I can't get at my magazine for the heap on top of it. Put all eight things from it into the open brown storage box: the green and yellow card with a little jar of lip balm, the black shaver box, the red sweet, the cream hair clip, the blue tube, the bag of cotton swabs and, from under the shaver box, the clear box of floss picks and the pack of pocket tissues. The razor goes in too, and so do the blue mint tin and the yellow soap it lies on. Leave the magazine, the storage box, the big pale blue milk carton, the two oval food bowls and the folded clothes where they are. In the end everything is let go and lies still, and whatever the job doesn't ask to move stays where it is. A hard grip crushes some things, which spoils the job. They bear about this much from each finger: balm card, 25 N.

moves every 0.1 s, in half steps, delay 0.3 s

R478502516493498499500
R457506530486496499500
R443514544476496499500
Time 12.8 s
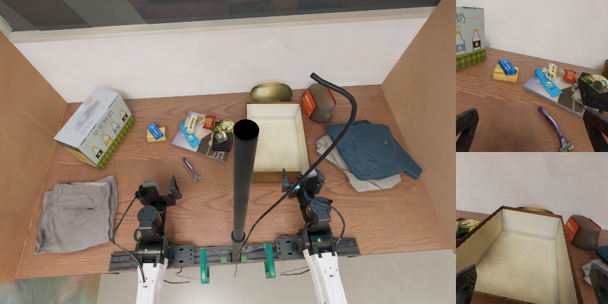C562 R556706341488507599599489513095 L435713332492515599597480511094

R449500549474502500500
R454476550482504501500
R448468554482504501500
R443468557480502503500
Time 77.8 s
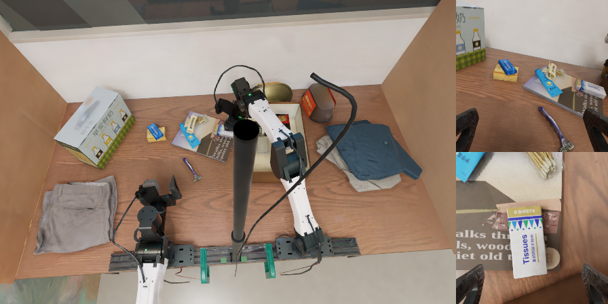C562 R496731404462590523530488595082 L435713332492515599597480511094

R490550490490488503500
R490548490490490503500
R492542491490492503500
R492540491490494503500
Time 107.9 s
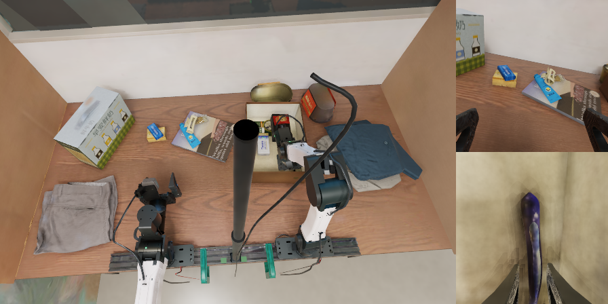C562 R566753362535592519593464501024 L435712335492513599597480511094

R463396535516504505500 L469498572480482503500
R473396525517510508500 L468496574482480501500
R476390522517512511500 L467494576483478502500
R489392511519514515500 L468492574484478501500
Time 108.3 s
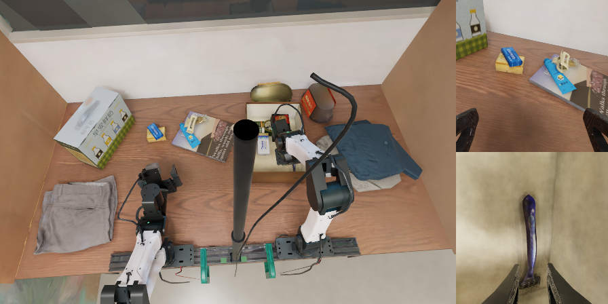C562 R563741363535592518593464502024 L432719346487532594597484518094

R503398500521516519500 L469496572483478499500
R515404491520516520500 L469498570481478498500
R532416484518520522519 L472500569480476497494
R543428480518520522519 L472498569482476497494
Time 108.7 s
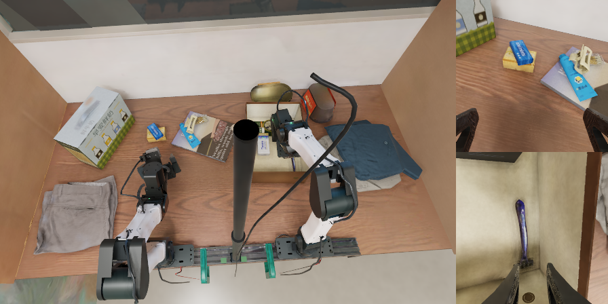C562 R562727364533592520594467495024 L428722358479546587595489529094

R549438472518518522509 L472498569484476495500
R553448465517516521528 L472500569484476495490
R553464455513514520528 L471502571484476495490
R552474452510512520513 L472502572484476495495
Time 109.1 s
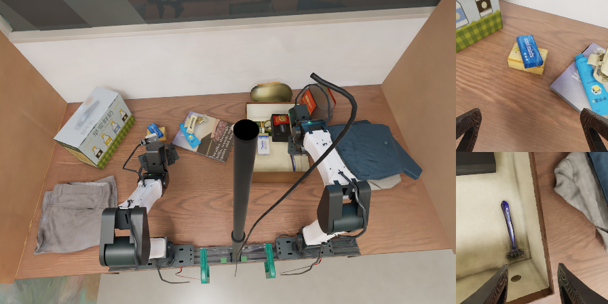C562 R570715360528593525595476481042 L425725368472559576592493539088

R527486468505506516500 L478498548491482495500
R527486468506504515523 L475500552491480495491
R530488468506504515523 L471504554488480496491
R539484462507506513511 L468508564488478496500
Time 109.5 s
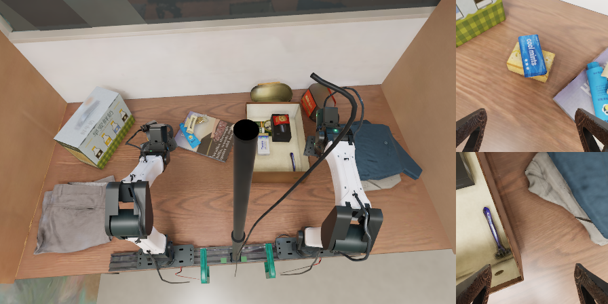C562 R581708354525592530593486467070 L423727379468569565588496547079

R530482470507502513500 L470506552491480495500
R518492476506500512500 L471506544492482497500
R509500482504498511500 L473508535495484496500
R504504485503496510500 L477510530496486499500
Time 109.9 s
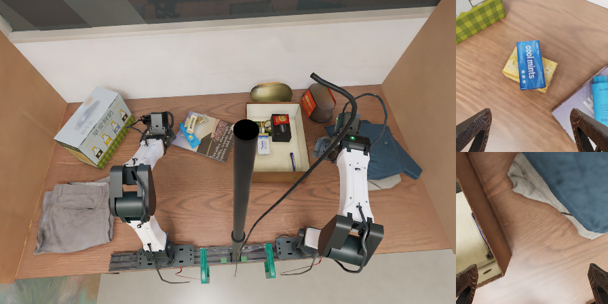C562 R590706349523592533591492459092 L421730388466575556585499553070

R503502490504496508500 L477512523496488499500
R503500492505496506500 L480510520497488500500
R504498495505496506500 L478508518497490500500
R502498497506498505500 L479508517497490500500
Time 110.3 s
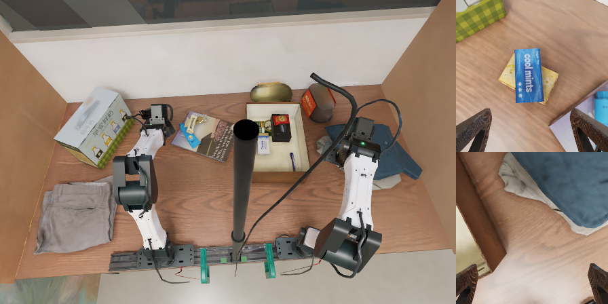C562 R594706345521592533590496456092 L419731393465579551582499557070

R502498497506498505500 L478508518497490500500
R500498497505498506500 L481508515497490500500
R496496502504496505500 L483504509497492500500
R492498504505494504500 L484502505499492502500
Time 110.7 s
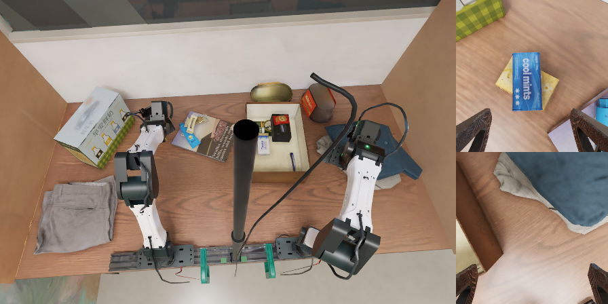C562 R596706343520592534589497455092 L418733396465580548581500559070

R491498505505494504500 L485500503502492501500
R491498505503496502500 L485500503502492501500
R492496504502496504500 L485502503500494503500
R492496504 L486500505
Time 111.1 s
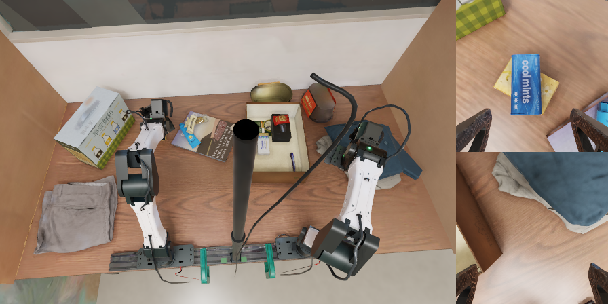C562 R597706343519592535589498454092 L417734397464581547580500560070

R493496502 L492500501
R496496502
R499496502
R500496500
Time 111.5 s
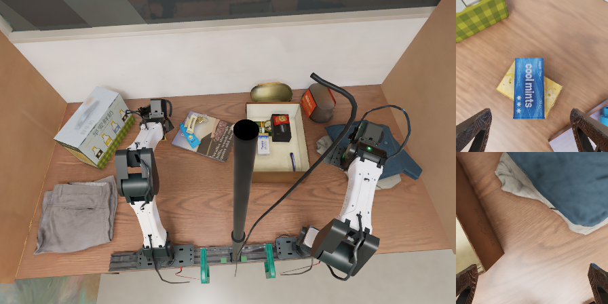C562 R596706343518592535590500455092 L416734397463580546579501562070

R500496500
R500496500
R500496500
R500496500
R502496501
R500494503
R502496501
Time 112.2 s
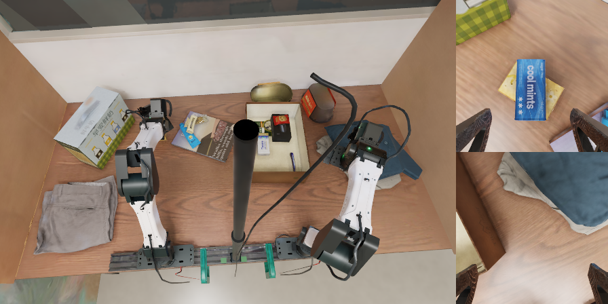C562 R596706343517592536590501456092 L415734397462580546578501562070

R500494503
R500496503
R502496501
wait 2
L491522505
L483538509500502497500
